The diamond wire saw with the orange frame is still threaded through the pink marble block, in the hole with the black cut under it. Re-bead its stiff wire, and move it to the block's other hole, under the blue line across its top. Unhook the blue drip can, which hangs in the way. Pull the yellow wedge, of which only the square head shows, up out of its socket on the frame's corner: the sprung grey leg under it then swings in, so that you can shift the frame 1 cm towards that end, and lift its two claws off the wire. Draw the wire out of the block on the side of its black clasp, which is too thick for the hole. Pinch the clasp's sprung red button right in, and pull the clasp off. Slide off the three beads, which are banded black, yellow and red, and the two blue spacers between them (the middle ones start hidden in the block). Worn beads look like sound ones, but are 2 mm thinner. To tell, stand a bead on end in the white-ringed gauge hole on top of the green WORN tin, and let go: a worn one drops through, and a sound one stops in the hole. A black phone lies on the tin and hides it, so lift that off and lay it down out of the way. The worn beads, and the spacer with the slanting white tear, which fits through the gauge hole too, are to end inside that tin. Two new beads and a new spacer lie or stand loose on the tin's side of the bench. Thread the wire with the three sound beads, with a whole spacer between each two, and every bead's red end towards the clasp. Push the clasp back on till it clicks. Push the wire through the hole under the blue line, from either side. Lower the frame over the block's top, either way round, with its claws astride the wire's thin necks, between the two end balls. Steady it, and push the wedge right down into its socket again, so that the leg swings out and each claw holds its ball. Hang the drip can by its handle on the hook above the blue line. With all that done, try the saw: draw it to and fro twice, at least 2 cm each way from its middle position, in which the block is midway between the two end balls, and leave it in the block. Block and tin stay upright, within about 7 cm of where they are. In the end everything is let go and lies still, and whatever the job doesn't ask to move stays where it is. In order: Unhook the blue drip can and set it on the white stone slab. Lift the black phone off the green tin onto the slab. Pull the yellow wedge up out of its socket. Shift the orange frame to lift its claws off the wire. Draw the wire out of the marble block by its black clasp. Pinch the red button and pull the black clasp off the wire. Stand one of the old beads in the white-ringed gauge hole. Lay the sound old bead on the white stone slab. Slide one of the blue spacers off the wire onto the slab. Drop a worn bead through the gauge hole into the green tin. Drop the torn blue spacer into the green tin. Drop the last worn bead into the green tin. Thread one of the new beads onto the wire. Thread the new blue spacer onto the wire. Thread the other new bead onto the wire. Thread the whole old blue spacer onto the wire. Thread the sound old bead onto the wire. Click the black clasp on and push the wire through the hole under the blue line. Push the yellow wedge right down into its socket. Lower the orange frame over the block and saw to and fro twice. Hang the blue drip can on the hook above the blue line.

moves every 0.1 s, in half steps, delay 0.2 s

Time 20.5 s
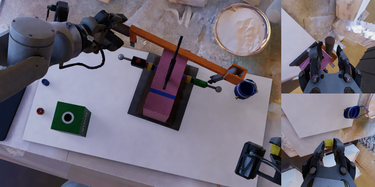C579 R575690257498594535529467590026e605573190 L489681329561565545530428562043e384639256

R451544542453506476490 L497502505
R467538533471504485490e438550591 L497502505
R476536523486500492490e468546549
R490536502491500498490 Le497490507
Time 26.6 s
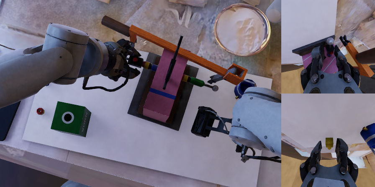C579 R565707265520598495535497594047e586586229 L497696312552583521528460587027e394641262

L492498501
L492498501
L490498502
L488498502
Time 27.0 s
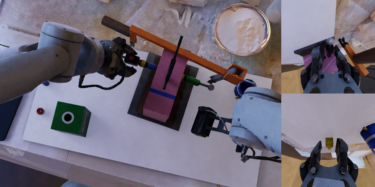C579 R565707265520598495535497594047e586586229 L495696313552583521528460587027e392639263

L492498501e491484508
L492498501e491484508
L490498502
L490498502
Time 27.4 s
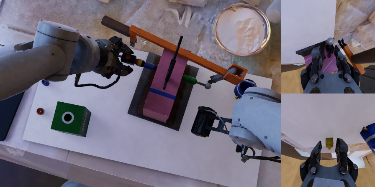C579 R565707265520598495535497594047e586586229 L493696314552583521528460587027e390637264

L492498501
L492498501
L489498504
L489500504
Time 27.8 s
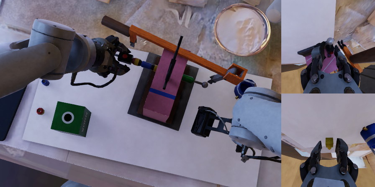C579 R565707265520598495535497594047e586586229 L491696315552583521528460587027e388635264

L494500501e495486507
Le497488507
hold
hold
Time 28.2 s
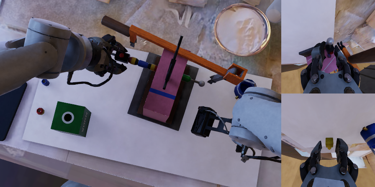C579 R565707265520598495535497594047e586586229 L489696315552583521528460587027e387634264

hold
hold
R496478501 L477498508
R493456503 L454498517
R481456506503502507500 L418502530
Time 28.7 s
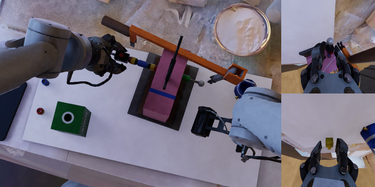C579 R565707264520598495535498594047e586585229 L489696315553582521528460587027e386632264

R470468502507506513500 L399502535
R433474492511518528500 L388502542
R402476490518526543500 L388502542
R381474486522530553494e568530438 L403502535501498504490
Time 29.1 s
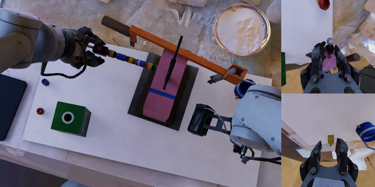C579 R559700264512599497539498592047e589581225 L473696321553582520528460587027e378625261

R372472481523532557494e569550434 L416502530
R368474478524532561495 L438488504508508509490
R369474476524532561500 L446476484513516516490
R385478475518528554500 L486458448512534518490
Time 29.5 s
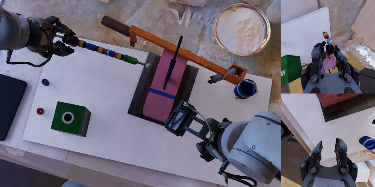C579 R533694263476596516558501581041e600587215 L454696327551583521530459586027e372617257

R400482476515524546500 L510452425508546521490
R430488485510518531500e513562481 L551442413506552519490
R454494484506510519500e508548486 L572440409508552521490
R478496494502506510500 L600444416514542518490
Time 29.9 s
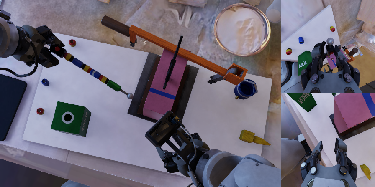C579 R511689260450578537571513569040e605598209 L451688315543589515557461572027e368608255

R495500495 L607452419516534517490
L603464430518522521490
L599468443523512522490e586496592
L577480457517506517490e582496576
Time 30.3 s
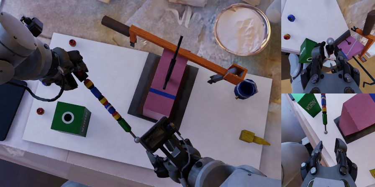C579 R507688258446575539572516567040e606604208 L468679299533594512578466553027e374606264

L555488469512502512490e570492558
L526496489507500505490
L509498496
hold
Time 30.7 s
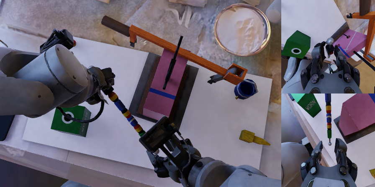C579 R507688259446575540572516567040e606604208 L481676292523595521582469548027e387605277

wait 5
R491512508502498502500
R484524513
R479534516503496504500
R475536519505496503500
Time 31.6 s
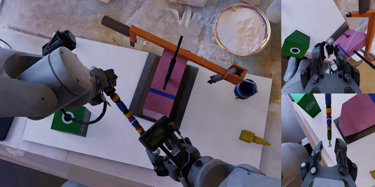C579 R506690260446574540572516567040e605605209 L482676291523595522582469548027e389605277

R483532516
R485524509502496502500
R491512506502498502460
R496506501500500500460
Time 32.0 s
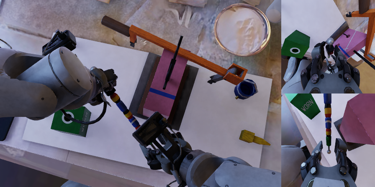C579 R503696263444572541570516569040e602609214 L482676291523595522582469548027e389605277

R498502500500500500474
R498500500500500500484
R500500500500500500484
R500500500500500500484
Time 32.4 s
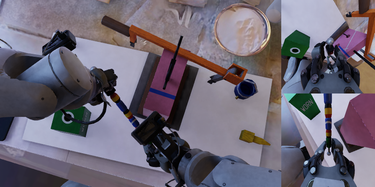C579 R502697263443571541570516569017e602610214 L482676291523595522582469548027e389605277

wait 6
L500500500500500500534
L500500500500500500534
L500502500500500500528
L498502498500500500510
hold
L498504498
